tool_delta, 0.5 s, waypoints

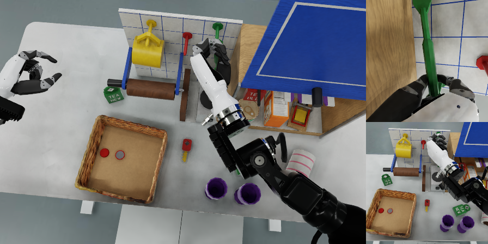R 94 518 356, 41 10 91, -91 -3 42, 3, tips -3 155 188, -4 162 211, -19 118 166, -41 124 160, -62 131 156. L -294 586 335, 83 35 43, -30 -36 88, 25, tips 13 120 201, 14 166 216, 27 115 170, 49 119 164, 70 124 158. Camera 757, 1 95 32, 100 -1 0

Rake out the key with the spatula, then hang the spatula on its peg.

R500502506500501500497t500499501i500501500m500500500 L500500500500500500504t500501500i500499500m500500500
